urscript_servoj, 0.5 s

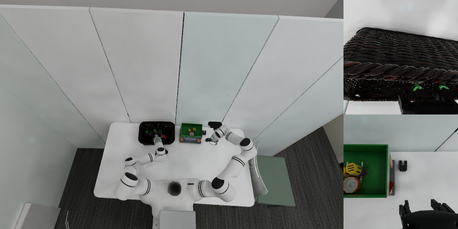R joints 67 64 9 74 -82 43 38, 414 -293 112, 21 0 -98, 0 -100 0, 51. L joints -40 -117 -41 -71 19 72 -94, 490 164 94, 77 23 -59, -27 96 2, 55. Camera -141 22 1462, 50 1 -86, 3 -100 1
servoj([1.1655, 1.1138, 0.1485, 1.2959, -1.4305, 0.7476, 0.6635]) # right
rq_move(45) # right
servoj([-0.6934, -2.0488, -0.7141, -1.2361, 0.3318, 1.2529, -1.6447]) # left
rq_move(28) # left

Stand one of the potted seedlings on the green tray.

rq_move(43) # right
servoj([-0.7344, -2.0643, -0.6752, -1.0787, 0.3239, 1.1468, -1.7321]) # left
rq_move(26) # left
